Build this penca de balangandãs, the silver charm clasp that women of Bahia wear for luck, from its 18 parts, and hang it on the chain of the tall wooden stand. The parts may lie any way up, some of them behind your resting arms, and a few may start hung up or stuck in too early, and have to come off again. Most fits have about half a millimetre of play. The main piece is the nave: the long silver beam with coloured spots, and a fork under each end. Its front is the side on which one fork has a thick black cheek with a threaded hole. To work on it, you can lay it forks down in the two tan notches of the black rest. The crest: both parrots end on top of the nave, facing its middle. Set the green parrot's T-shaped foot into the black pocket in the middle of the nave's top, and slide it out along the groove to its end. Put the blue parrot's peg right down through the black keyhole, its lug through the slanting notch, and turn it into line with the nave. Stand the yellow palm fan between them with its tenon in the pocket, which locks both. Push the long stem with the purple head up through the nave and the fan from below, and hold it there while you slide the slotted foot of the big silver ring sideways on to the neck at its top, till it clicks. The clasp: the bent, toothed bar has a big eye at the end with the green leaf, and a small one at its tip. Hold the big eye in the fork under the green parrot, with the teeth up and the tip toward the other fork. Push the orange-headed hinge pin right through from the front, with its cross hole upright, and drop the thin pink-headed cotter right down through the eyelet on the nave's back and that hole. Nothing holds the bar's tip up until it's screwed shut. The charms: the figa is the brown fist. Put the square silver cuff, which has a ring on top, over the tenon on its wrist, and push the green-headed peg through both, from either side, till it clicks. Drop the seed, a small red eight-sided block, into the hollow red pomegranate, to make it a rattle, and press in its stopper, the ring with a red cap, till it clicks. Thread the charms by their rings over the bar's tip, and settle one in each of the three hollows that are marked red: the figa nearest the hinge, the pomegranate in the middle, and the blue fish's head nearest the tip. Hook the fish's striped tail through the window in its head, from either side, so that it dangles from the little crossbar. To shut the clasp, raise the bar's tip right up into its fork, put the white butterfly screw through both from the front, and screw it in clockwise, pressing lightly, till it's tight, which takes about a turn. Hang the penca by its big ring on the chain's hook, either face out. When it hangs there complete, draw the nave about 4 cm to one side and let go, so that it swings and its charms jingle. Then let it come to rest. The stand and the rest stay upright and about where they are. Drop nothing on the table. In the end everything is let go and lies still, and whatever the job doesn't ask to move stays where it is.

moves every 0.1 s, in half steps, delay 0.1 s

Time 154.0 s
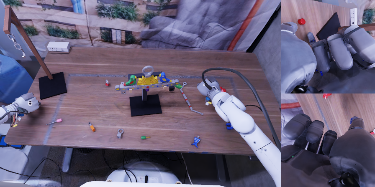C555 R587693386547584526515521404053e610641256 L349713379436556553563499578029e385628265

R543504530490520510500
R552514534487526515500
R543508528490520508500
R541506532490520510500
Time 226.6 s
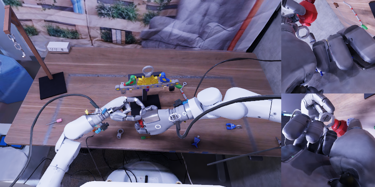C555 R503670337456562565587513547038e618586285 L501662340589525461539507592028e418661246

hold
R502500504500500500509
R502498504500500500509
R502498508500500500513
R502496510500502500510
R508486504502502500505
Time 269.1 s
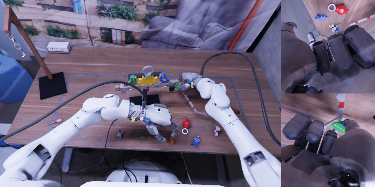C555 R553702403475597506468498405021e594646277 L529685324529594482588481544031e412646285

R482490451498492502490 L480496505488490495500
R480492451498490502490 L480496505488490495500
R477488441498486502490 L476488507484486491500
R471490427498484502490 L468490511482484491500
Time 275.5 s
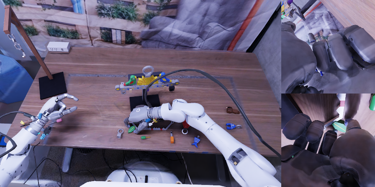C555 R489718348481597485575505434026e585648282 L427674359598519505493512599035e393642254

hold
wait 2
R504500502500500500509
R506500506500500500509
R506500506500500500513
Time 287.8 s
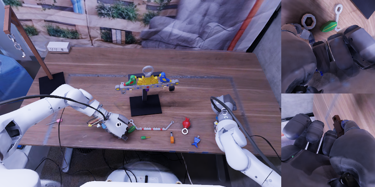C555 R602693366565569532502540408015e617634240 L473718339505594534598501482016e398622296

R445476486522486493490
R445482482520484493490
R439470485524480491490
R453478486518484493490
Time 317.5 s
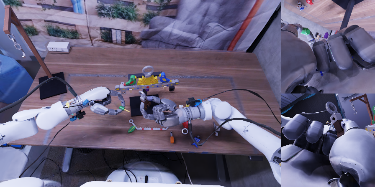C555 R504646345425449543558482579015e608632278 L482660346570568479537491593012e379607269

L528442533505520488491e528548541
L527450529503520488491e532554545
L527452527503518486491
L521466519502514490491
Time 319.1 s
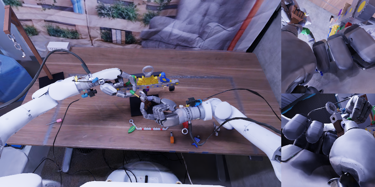C555 R504646345425449543558482579015e608630279 L492644353572558461557484581011e390621286

L504490500
L504492500
L502496500
hold
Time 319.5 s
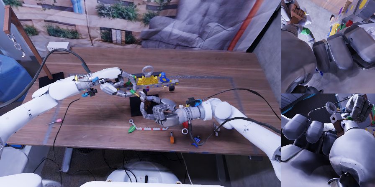C555 R504646345425449543558482579015e608630279 L493644353572558461557484580011e390621286

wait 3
L504496496500502500491
L508494494500504500491
L510496492
L510498490
L508502492
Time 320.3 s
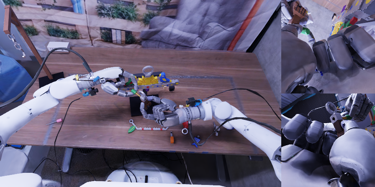C555 R504646345425449543558482579015e608630279 L494642352571558460558483579011e390621286

L504504492
L502504494
L502504494
L504504494
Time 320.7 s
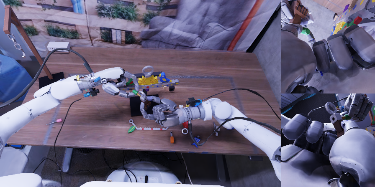C555 R504646345425449543558482579015e608630279 L495642351571557460558483579011e390621286

L504504494
L506502492
L508500490
L506500492
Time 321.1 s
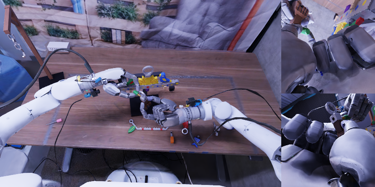C555 R504646345425449543558482579015e608630279 L496642351571558460558483579011e390621286

L502502494
L500502494
L500502496
L500502496
L500502496
L500502496
L500502496
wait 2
L506500492
L510498490498500500491
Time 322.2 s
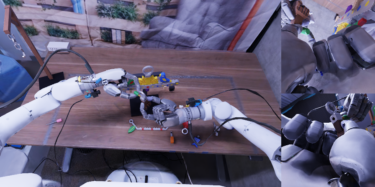C555 R504646345425449543558482579015e608630279 L497642350571558460558483580011e389620285

L510498490
L510498490496498500491
L511498487
L513498487496500498491
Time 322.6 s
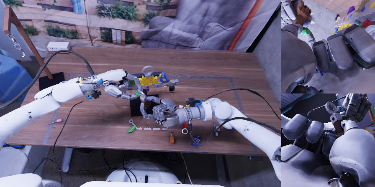C555 R504647345425449543558482579015e608630279 L498642349571557460557485581011e388620284

L511496487
L511496485
L511496485
L511496487
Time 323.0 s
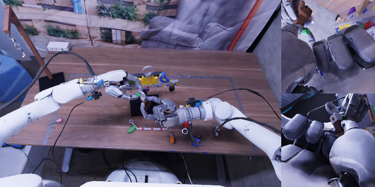C555 R504647345425449543558482579015e608630279 L498642348572557460556486581011e388619283

L510498490
L508498490
L508498492
L508498492
L508498492
L506498492
L506498492
L506498494
L504500494
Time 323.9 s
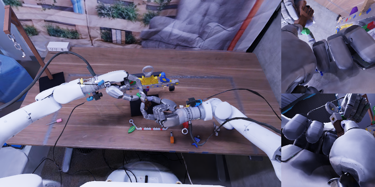C555 R504646345425449543558482579015e608630279 L499641347572556459557486581011e388620283

L504500494
L504500496
L504500496
L502500496
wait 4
L500500500500500500514
L500500500
hold
R500498496 L498504504500498502493
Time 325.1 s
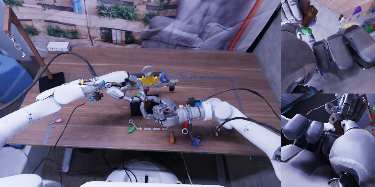C555 R504647345425450544558482579015e608630279 L500641346572556459558485580020e388620283

L498502506500498502491
L498502504
L496502504
L496502506
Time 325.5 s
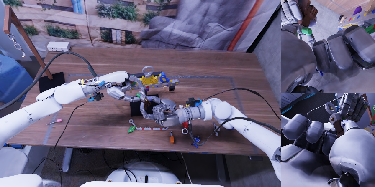C555 R504647345425450544558482579015e608630279 L500641346572556459558485580014e388620283

L496502504
L496502506500498500506
L494504506500498500506
L494504506500498500508
L498498502500500500506
L492486506
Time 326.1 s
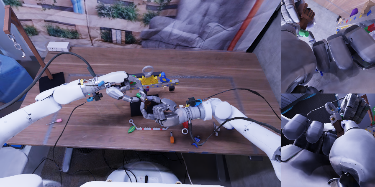C555 R504646345426449543558482579015e608630279 L499642347571557459557486581020e388619283

L487476513
L475454527
L468438535
L465474524513496511500
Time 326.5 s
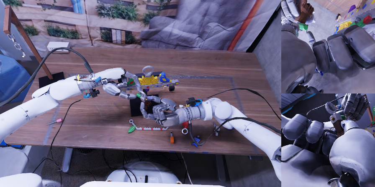C555 R504646345426449543558482579015e608630279 L496638350571556458558487581021e387617283

L468518503519494525500
L468540491521494531500
L468540491523496531500
L471540489525496529505
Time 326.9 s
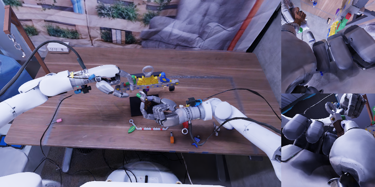C555 R504646345425449543558482579015e608630279 L489642351561573469557487581021e383610280

L475538489527498527505e482480465
L477538487529500525505e486486467
L479540489529500523500
L483542487529502523500
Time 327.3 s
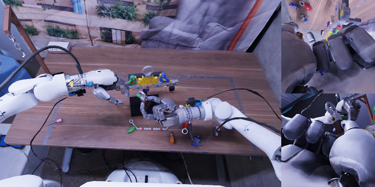C555 R504646345425449543558482579015e608630279 L483652350544589487559482579026e380606274

L485540487531504523500
L489538486533506519500
L491538484533508519500
L493542484531510517505
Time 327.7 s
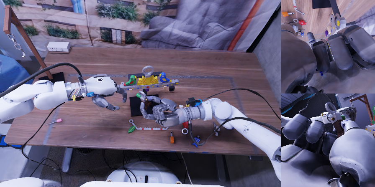C555 R504646345425449543558482579015e608630279 L480660349531595505563475573027e378602270

L495540484531512515505e497504478
L495540486531512515500
L497540484531514513500
L501540482531516513500
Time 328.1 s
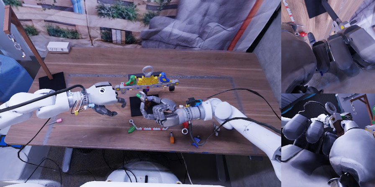C555 R504646345425449543558482579015e608630279 L477669348519594529573467559031e377601266

L501540484531518513500
L503538484531520511505
L503538486528520509505
L505540486526522509500e505542486
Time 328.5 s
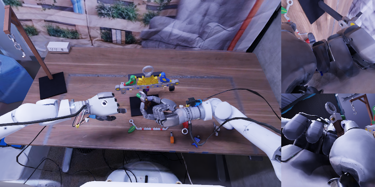C555 R504646345425449543558482579015e608630279 L475678346514586549584463541033e377603264

L505540484526524509500e507550484
L505536488526524507500
L507536488524524507500
L508536492524526507505
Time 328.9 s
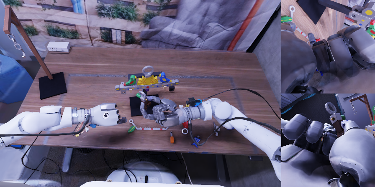C555 R504646345425449543558482579015e608630279 L475686344517576563592465517034e378611262

L510536490524528507505e514550493
L512534493524528507500e516554495
L514532493522528507500
L514530493520528507500
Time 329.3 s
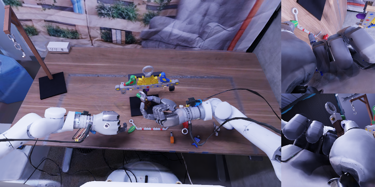C555 R504646345425449543558482579015e608630279 L475693343525566571595470495038e380618261

L516530495520530507500
L516530495520532509500
L518530495518532509500
L520528497516532509500
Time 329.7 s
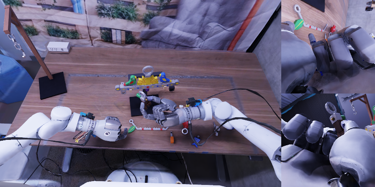C555 R504646345425449543558482579015e608630279 L476701341537556574593482467038e383624264

L522528497516532509500
L522526497516534509500
L522526497514532509500e514502543
L516514499508520504500e506488538
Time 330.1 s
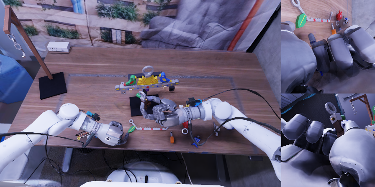C555 R504646345425449543558482579015e608630279 L479708340550551570583495445038e387629269

L512508505504512504500
L511510512504508504500
L516510509502506502500
L516508507502506500500e507492530
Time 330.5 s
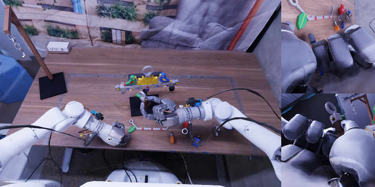C555 R504646345425449543558482579015e608630279 L481711342554550568579500438038e388628274

L514508507502506500500e505486532
L510508508502506502500
L510508508502506502500
L512504505
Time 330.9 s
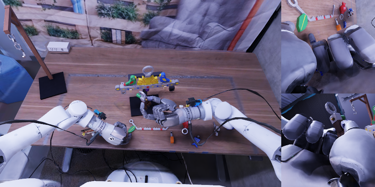C555 R504646345425449543558482579015e608630279 L482713343555549567576501436038e390627279

L510500502e503490516
L506498500e499486514
hold
L502496500
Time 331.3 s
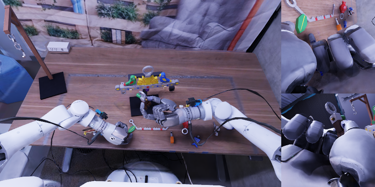C555 R504646345425449543558482579015e608630279 L483714343556549566576502435038e390626281

L504496500
L504498498
L504498498
hold
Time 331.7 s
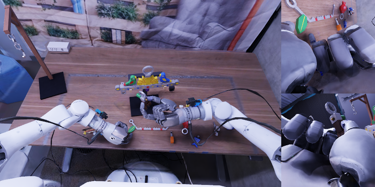C555 R504646345425449543558482579015e608630279 L483714344556549566576502435038e390626281

hold
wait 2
L510508510
L519512517
L521514517500500502500
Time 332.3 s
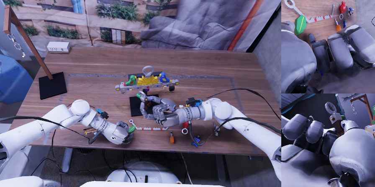C555 R504646345425449543558482579015e608630279 L484714344557549566576501435038e391627282

L515510513e511492528
L511510514e509486528
L505508514
L505508514
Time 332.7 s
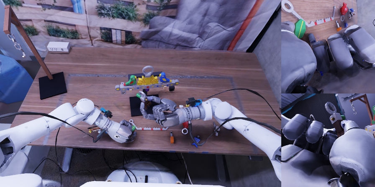C555 R504646345425449543558482579015e608630279 L488716347556550566576502435038e394627286

L509508512
L504508506500500500491e505490518
L500506502500500500491e501484518
L494506500500502502490
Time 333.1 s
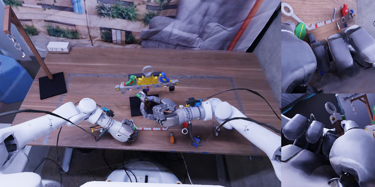C555 R504646345425449543558482579015e608630279 L490717348556549566576501435034e395627289

L494506502502500502494
L496506502502500502492
L498506500
L498504498500500500479e500488510
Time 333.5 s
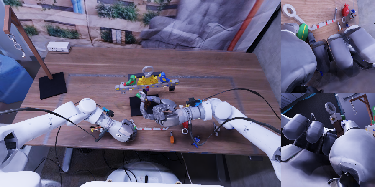C555 R504646345425449543558482579015e608630279 L489718349556549567576502434023e395625290

L496504498500500500480e500488510
L492504498500500502480
L492504502
L496504500
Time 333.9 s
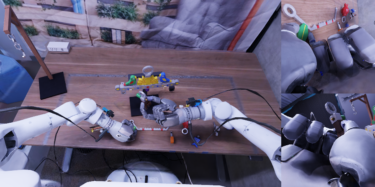C555 R504646345425449543558482579015e608630279 L490718348557549566575502434023e395624291

L496504498
L496504500
L498504500
L498504500
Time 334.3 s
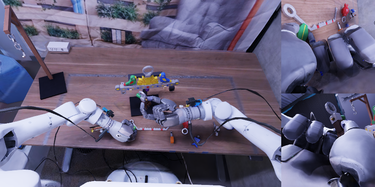C555 R504646345425449543558482579015e608630279 L490718348557549567575502434023e395624291

L498504500
L498504500
L498504500
L498504500
L498504500
L498504500
L498504500
L498504500
L498504500
R507480522494506508490 L498504500
R516458541491514514490 L498504500
R518450553491516516490 L498504500
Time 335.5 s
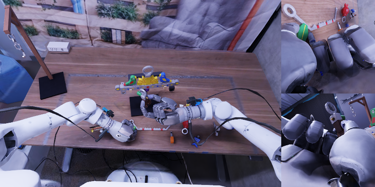C555 R505644348429448547561486578015e608630279 L490718348557549567575502434023e395624291

R514464533495510512490 L498504500
R514464535495510512490 L498504500e501486514
R518454547491514516490 L498504500e501482516
R520446553491516518490 L496504498
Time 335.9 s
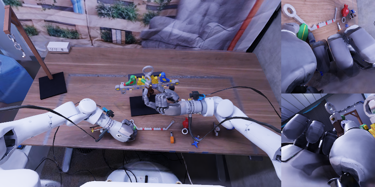C555 R508636356438444556569497573015e609630279 L490718348556549567576502435023e395623292

R514462533495510512490 L496504498
R520466533493510512490 L496504498
R530460543491512516490e500508490 L496504498
R536454550489514519490e500510490 L496502498
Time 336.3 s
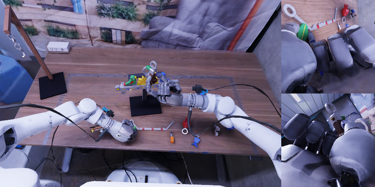C555 R512628364449442564574509566015e609629279 L490718349556549567576502434023e395622293

R521470531493510512490 L496502498e503486512
R521470529493510512490 L496504498e503482514
R532464539491512516490 L498504498
R540456548489514521490 L498502498
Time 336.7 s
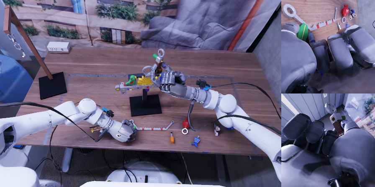C555 R518622372461442572578521559015e609631277 L490718349556549567576502435023e395620294

R523474529495510512490
R527478527493508512490 L498502498
R540474536489510517490 L498504498
R548468544489514519490 L498504498e503488512
